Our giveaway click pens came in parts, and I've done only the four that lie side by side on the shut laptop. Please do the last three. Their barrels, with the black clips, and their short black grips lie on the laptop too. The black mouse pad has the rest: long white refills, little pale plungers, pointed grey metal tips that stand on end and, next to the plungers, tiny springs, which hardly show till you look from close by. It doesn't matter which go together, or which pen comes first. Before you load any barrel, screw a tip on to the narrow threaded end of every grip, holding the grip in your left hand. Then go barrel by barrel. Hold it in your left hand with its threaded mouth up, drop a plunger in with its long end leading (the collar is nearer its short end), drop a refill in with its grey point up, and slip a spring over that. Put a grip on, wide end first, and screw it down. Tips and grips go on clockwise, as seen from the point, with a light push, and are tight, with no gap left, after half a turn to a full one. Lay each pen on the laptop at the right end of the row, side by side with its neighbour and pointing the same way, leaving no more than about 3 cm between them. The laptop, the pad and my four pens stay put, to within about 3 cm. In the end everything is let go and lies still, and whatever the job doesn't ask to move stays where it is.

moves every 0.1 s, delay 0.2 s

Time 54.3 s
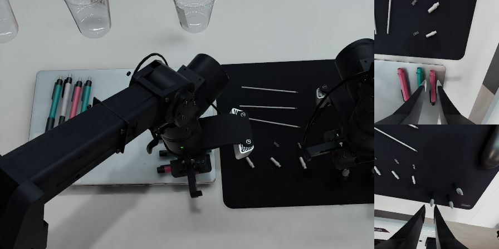C564 R560693327500600501591500542018 L501701332515599502513500401022

R489499504499439499500 L499505499
R489500504500439500500 L499505500
R490500503500439500500 L500504500
R490502504500439500500 L500502500
R490504504500439500500
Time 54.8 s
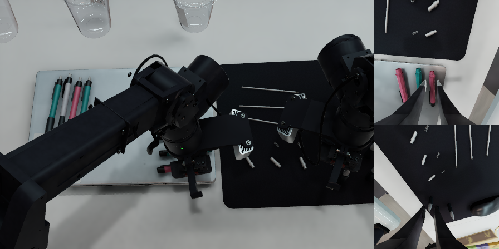C564 R557693328500600500520500598018 L501702332515599501514499401022

R491506504500439500500
R491507504500439501500
R491508504499439501500
R490508503499438501500
R490507502499438501500
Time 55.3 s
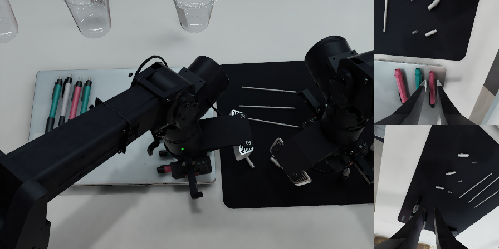C564 R555696331501600499432501574018 L501703332515599501514499401022

R490507503500439501500
R490508503500443501500
R489509503500447501500
R490508502499461501500
R491507502499473501500
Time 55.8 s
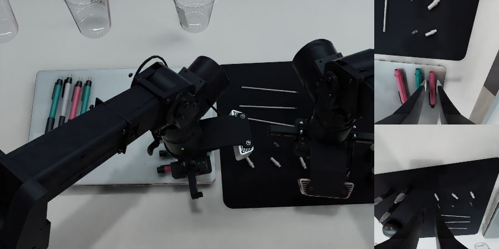C564 R552700334501600499400501492018 L501703332515599501514499401022

R494503501499487501500
R496501500500494500500
R498499499
hold
hold
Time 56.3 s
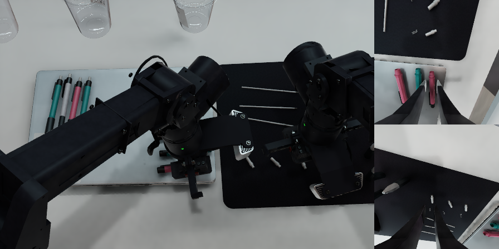C564 R549703335500600499405500470018 L501703332515599501514499401022

hold
L500502500
L500504500
L500503500
L500503500
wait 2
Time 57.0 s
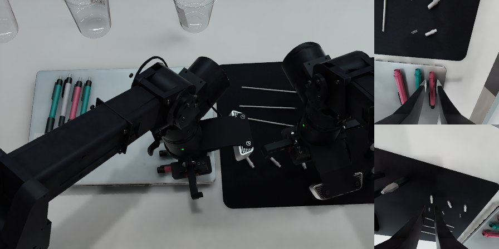C564 R549703335501600499405500469018 L501703332515599501514499401022

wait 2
L500502500
L500504500
L500503500
L500503500
L500503500
L500503500
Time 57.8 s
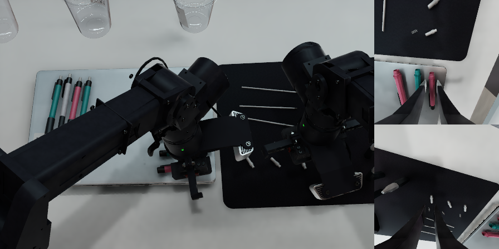C564 R549703335501600499405500469018 L501703332515599502514499401021

L500503500
L500503500
L500503500
L500503500
R500503500 L500503500
R500507498 L500502500
R501512497 L500502500500501500479
R500516498 L500502500500501501479
R500515499 L499502498499501501491
R500515500 L499502498499500501492
R500512500 L499502498499500500492
R500508500 L499502498
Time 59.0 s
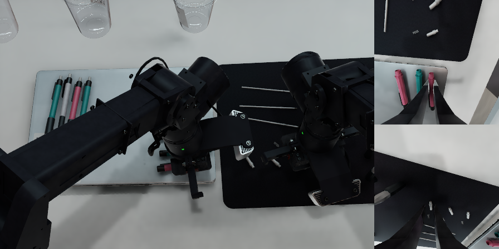C564 R550708334501600499405500469018 L501703332515599502514500401010

R500505500 L499502498
R501504499 L499502498
R501504499 L499502498
R501504499 L500502498
R501504499 L499502498
R500504499 L499502498
R500503499 L500502498
R500503500 L500502498
R500503499499500499483 L499502498499500501514
R500503499499500499483 L499502498499500501512
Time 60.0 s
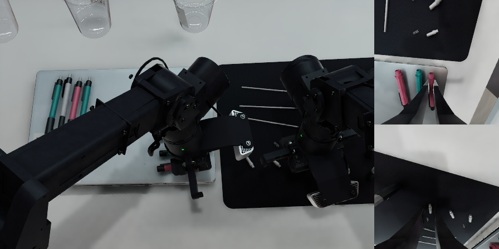C564 R550709334500600499405500469018 L501703332515599503514500401010

R501502499499501499493 L499502499499500501509
R501502499 L499502503
R500502498 L499502503
R500502498 L499502503
R500502498 L499502503
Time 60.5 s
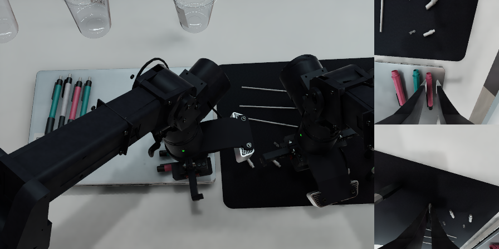C564 R549709334501600499405500469006 L502703331515599501514499401020

R500502498 L499502503
R500502498 L498496503
R501502499 L498491502
R501502499 L490482501
R500502499 L484473502
R500502499 L483473502
R501502498 L483478503
R501502498 L490487502
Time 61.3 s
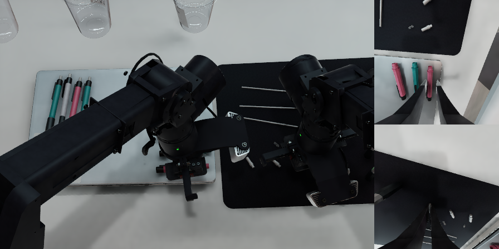C564 R549709334501600499405501469006 L497698330513599499514498401020

R500502499 L496491502
R501502499 L500493502
R501502499 L500493502
R500502499 L500494502
R500502499 L500497501
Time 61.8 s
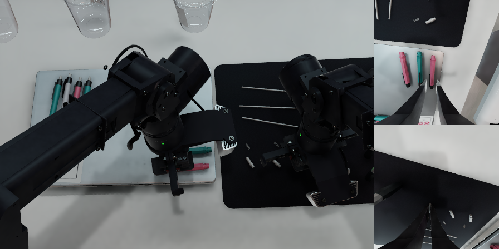C564 R549709334501600499405501469006 L494696330514599500514498401020

R501502499 L500498501
R501502499
R500502498
R501502499
R501502499 L504502501501501500500
R501502498 L507506501501503499500
R500502498 L512512501501504499500
R500502499 L516519500500505499500
R501502499 L514522499500504500500
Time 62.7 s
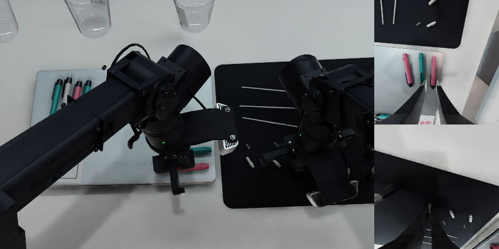C564 R549709334501600499405501469006 L496696331515599502512500401020

R501502499 L510520500500503500500
R500502499 L506515500
R500502499 L503511499
R501502499 L501507499
R501502498 L501506499
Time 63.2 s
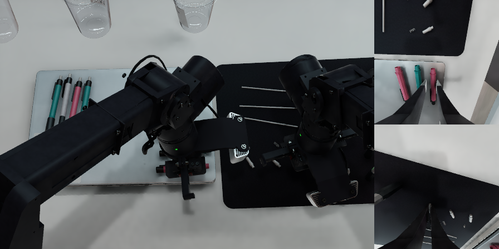C564 R549709334501600499405501469006 L500702331515599502508501400020

R500502499 L501505499
R500502499 L501505499
R501502499 L500505498499500500480
R500502499 L500505498499500500480
R500502499 L501504499499500500492
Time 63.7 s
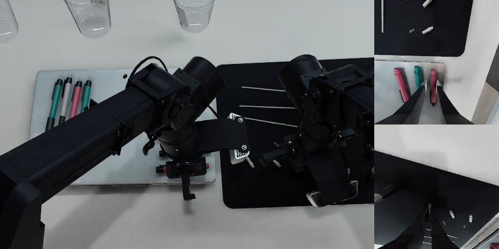C564 R549709334501600499405501469006 L500703331515599502508501400010

R501502499 L501503499499500500492
R501502499 L501503499499500500492
R501502499 L501503499
R500502499 L501503499
R500502499 L501503499
R501502498 L501502499
R501502499 L501502499
R500502499 L501503499
R500502499 L501502499
R501502499 L501503499
R501502499 L501503499500500500514
R500502499 L501503499500500500512
R500502499 L500502499499500500509
R501502499
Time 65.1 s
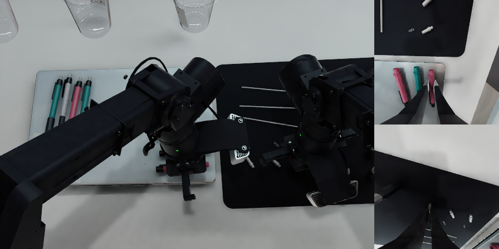C564 R549709334501600499405501469006 L500703331515599502508500400015

R501502499
R500502499
R500502499
R501502499
R501502499 L499495500
R500502499 L499490500
R500502499 L492483500
R501502499 L485477500
R500502499 L482479498
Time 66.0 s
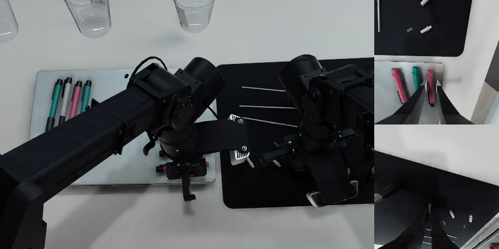C564 R549709334501600499405501469006 L500702331515599500508499400020

R500502498 L482484499
R501502498 L489492498
R501502499 L496495499
R500502499 L500495499
R500502499 L500495499
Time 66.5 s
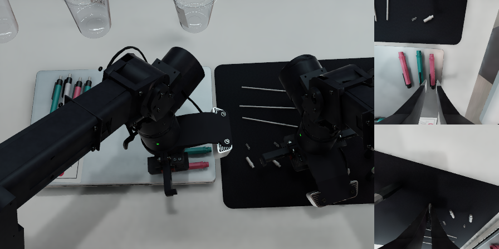C564 R549709334501600499405501469006 L493697331515599500509499400020

R501502499 L500495499
R501502499 L500495499
R500502499 L500496499
R500502498 L500498499
R501502499
R501502499
R500502499
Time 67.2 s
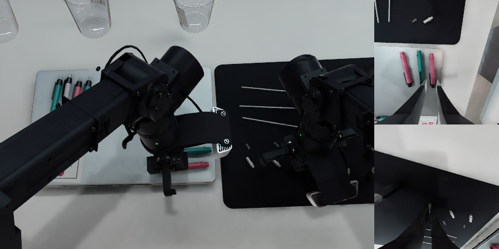C564 R549709334501600499405501469006 L493696330515599501508499400020

R500502498
R501502499 L504502501
R501502499 L508504501
R500502499 L514510502500498501500
R500502498 L518515504500497501500
R501502499 L515517504500497501500
R501502499 L510516505501497501500
R500502498 L504512505
R501502499 L502509505
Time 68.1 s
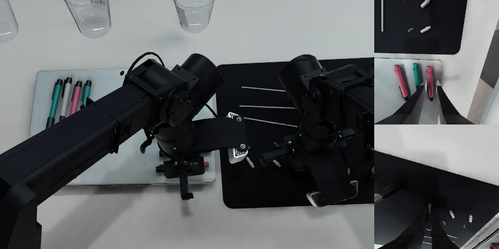C564 R549709334501600499405501469006 L500701330515599500509498400020

R501502499 L499506503
R500502499 L499505503
R500502499 L499504503
R501502499 L499503503
R500502498 L499503503501499501480
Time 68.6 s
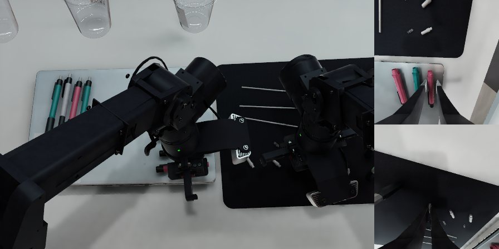C564 R549709334501600499405501469006 L500703331515599500509499400020

R500502499 L499503503501499501480
R501502499 L499502502500499500492
R501502499 L499502502500499500492
R500502499 L500502502500499500492
R500502499 L500502501
R500502498 L500502501
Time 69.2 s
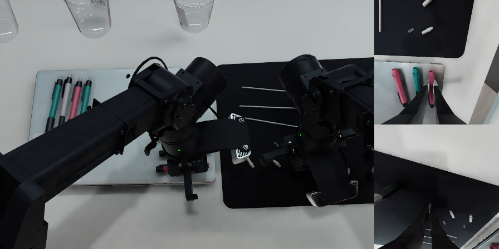C564 R549709334501600499405501469006 L500703331515599501510499401009

R500502498
R501502499
R501502499
R500502499
R500502499
R501502498
R501502498 L500501500500500500514
R500502499 L500501500500500500512
R500502499 L500501500500500501509
R501502498
R501502499
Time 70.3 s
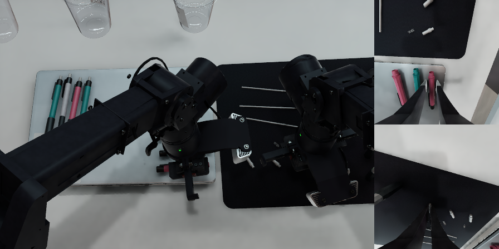C564 R549709334501600499405501469006 L501703331515599501510499401020

R500502499
R500502499
R501502498
R501502498 L498495499
R501502499 L498490499
R500502499 L493483498
R500502499 L487477498
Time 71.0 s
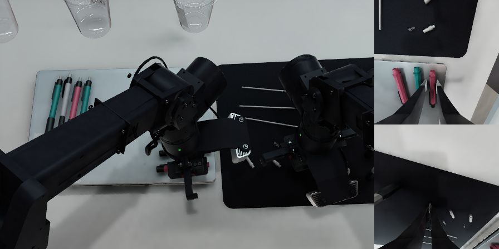C564 R549709334501600499405501469006 L499703332513599501511499401020

R500502499 L485479498
R501502498 L484485497
R500502499 L492492496
R500502499 L499494497500502498500
R501502499 L503495498501502497500
